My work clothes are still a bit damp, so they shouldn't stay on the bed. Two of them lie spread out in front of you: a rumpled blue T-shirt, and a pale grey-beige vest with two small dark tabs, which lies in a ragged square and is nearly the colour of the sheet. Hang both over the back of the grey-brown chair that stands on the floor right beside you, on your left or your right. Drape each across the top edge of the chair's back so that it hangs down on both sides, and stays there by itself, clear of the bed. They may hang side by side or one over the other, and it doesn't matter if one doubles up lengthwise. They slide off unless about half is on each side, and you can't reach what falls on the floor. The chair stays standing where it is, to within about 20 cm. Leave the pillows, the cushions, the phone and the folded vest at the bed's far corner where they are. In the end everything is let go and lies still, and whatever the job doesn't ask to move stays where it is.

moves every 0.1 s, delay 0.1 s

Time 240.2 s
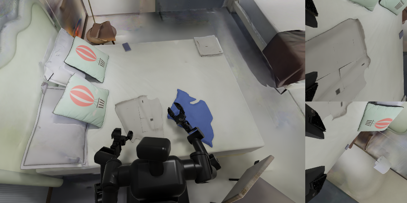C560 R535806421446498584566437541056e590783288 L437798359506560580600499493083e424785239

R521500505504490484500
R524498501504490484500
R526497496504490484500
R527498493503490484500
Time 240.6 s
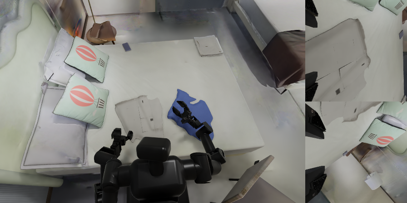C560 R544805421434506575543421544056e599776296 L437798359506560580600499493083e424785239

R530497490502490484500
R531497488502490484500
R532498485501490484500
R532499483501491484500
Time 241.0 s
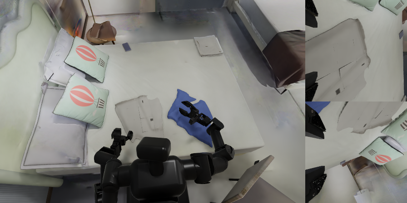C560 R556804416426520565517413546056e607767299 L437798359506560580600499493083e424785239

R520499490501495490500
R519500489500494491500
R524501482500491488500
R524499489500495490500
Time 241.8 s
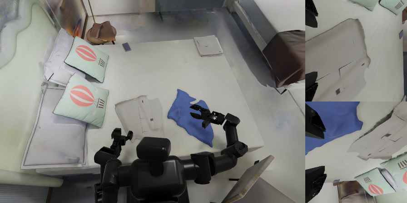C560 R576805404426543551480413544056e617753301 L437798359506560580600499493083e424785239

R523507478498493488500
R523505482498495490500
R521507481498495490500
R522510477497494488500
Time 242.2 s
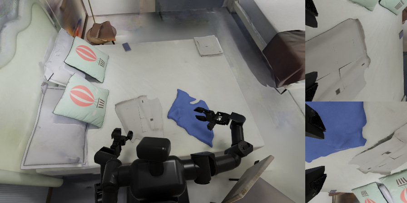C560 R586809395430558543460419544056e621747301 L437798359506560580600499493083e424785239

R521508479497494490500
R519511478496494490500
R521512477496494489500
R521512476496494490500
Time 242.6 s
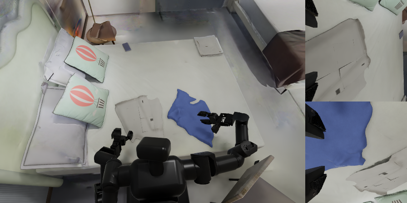C560 R594813387436569535446428543056e623743300 L437798359506560580600499493083e424785239

R518514476495495491500
R519515475495495490500e507485494
R520516474495494489500e507484494
R519518473494494490500
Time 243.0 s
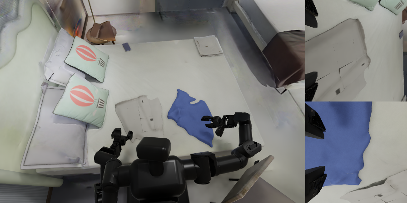C560 R603820377445580525432440543056e625739298 L437798359506560580600499493083e424785239

R517518474494494491500
R517517474494494491500
R509509484496497495500
R509511483496496495500
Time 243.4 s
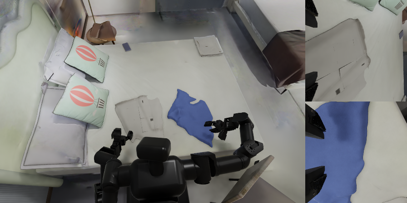C560 R610826369454587516423451542056e626736297 L437798359506560580600499493083e424785239

R515517477494495492500
R516518474493495492500
R510512482495496495500
R508509486496496496500
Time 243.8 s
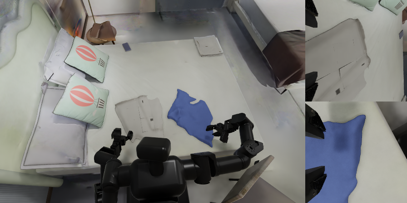C560 R616832360462592506416463540056e626736297 L437798359506560580600499493083e424785239

R508509488497497496500e501495502
R506509488497497497500e501494501
R507508488497497497500
R504506491497498498500
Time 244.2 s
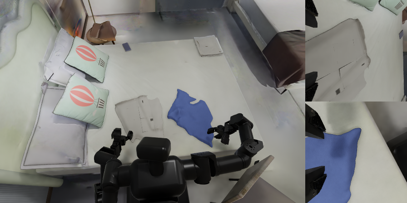C560 R620836356467594501413469537056e627735297 L437798359506560580600499493083e424785239

R503504493498498498500
R503504495
R504505494498499498500
R504505493498499498500
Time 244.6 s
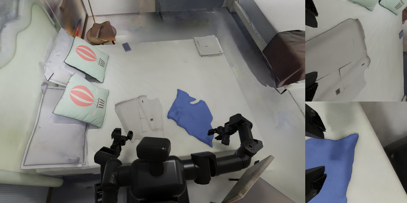C560 R622837353470595498411473536056e626735297 L437798359506560580600499493083e424785239

R502504495499499499500
R502503496
R501501498
hold
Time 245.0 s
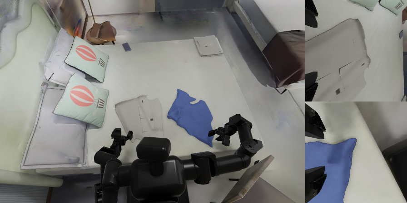C560 R622839352471596497410473536056e626735297 L437798359506560580600499493083e424785239

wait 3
R502503499
R504505498499499499500
R504506498
R502504500
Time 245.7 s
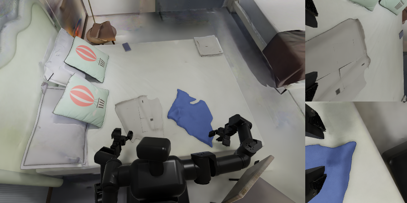C560 R624840351472596496410475535056e626736298 L437798359506560580600499493083e424785239

R503504500
R503505499
R503505499
R503504500
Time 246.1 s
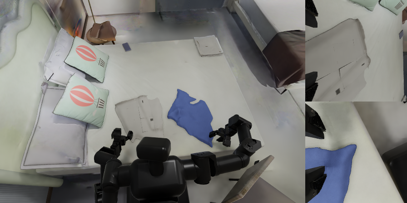C560 R626842351472596496410475535056e625737299 L437798359506560580600499493083e424785239

R501505501
R499507500
R499507500e499498505
R499507500e499498505
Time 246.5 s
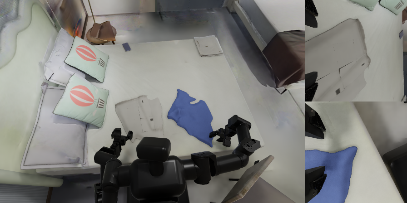C560 R625844351471596497410474535056e625738299 L437798359506560580600499493083e424785239

R502507499
R501506500
R499507501
R500507501
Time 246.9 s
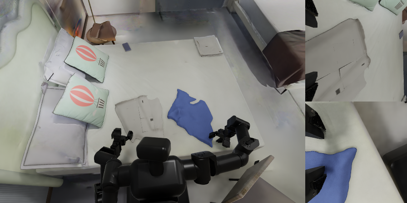C560 R626847350472596496410475535056e625738300 L437798359506560580600499493083e424785239

R500500500
hold
hold
hold
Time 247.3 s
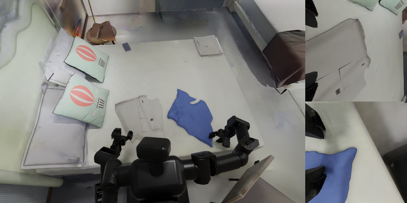C560 R626847350472596496410475535056e625738300 L437798359506560580600499493083e424785239

R500499500500500500489
R500497500500500500489
R500498500500500501460
R500499500500500501460
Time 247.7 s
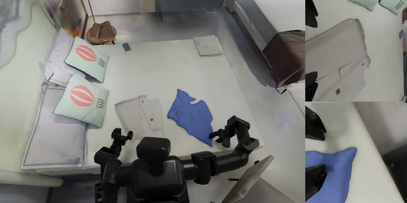C560 R626846350471596496410474535040e625738300 L437798359506560580600499493083e424785239

R500500500500500500461
R502502498499500499477
R499502499500500500485
R499502500500500500486
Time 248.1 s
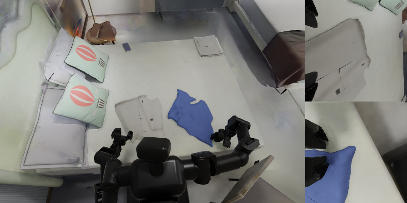C560 R626846351471596497410474535015e625738300 L437798359506560580600499493083e424785239

R499501500500500500487
R498501500499500500487
R498502500
R498502500
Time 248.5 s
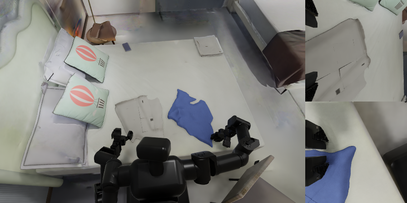C560 R626846350471596496410474536014e625738300 L437798359506560580600499493083e424785239

R498502500
R498501500
R498501500
R498502500
R498502500
R498501500
R487482497499503503490
R476463495497507506490
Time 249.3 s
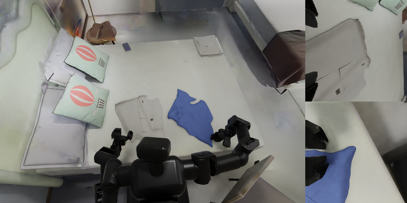C560 R623843350469595496412473538011e626736299 L437798359506560580600499493083e424785239

R477453494496509506490
R478453494495509506490
R480454493495509507490
R479454492495509508490
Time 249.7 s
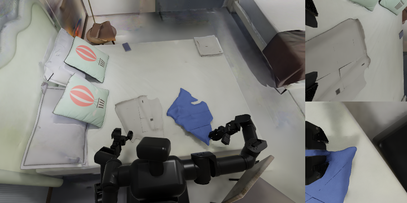C560 R613822348458591495422466552011e629726293 L437798359506560580600499493083e424785239

R481454492494509508490
R482453493493509508490
R485452495493511509490
R487451496493511510490
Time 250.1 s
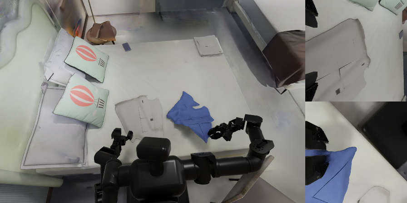C560 R605801347446584495436462567011e631715288 L437798359506560580600499493083e424785239

R491453496492511510490
R493454497492512510490
R497456498492512510490
R498456498492512510490
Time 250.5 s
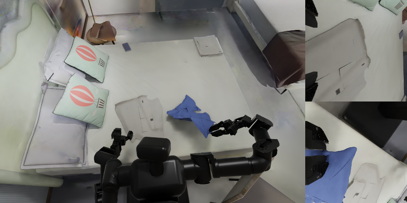C560 R601780347432573497456462581011e630704285 L437798359506560580600499493083e424785239

R499477498496507505490
R500496497
R498501498
hold
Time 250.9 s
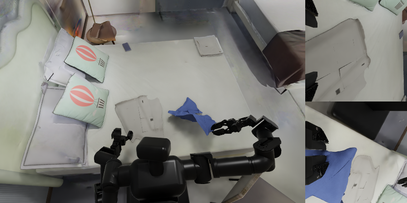C560 R601775346429571498462464585011e629698284 L437798359506560580600499493083e424785239

hold
hold
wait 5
R502480502496506505490
R503460505493512509491
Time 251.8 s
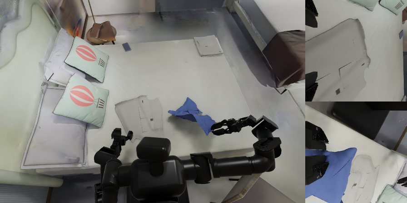C560 R601771347426567500467464587011e628695284 L437798359506560580600499493083e424785239

R506457503492514508491
R505459500491514508491
R505458499491515507491
R505457500492516507491
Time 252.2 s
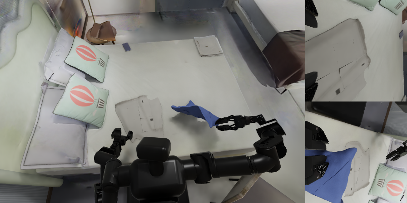C560 R603751349420559510491472596011e624683280 L437798359506560580600499493083e424785239

R506456500493517506491
R506457500493517505491
R507455500493517504491
R507454500493517504491
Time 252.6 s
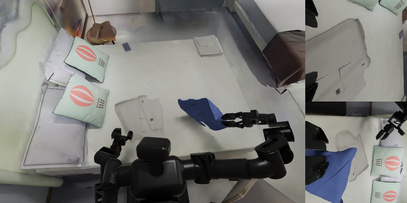C560 R607732350420555525518483597011e615669272 L437798359506560580600499493083e424785239

R507452498494518503491
R507452497495518502491
R507451494496518501491
R507450492496518501491
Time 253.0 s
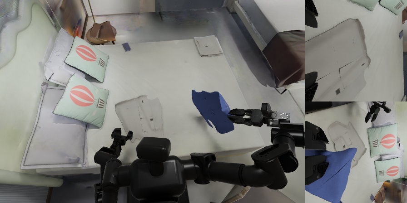C560 R610712349427555541544491589011e601658263 L437798359506560580600499493083e424785239

R508451489497519501491
R508453487497519502491
R508459482497518503491e468492475
R509465480496518503491e471497475
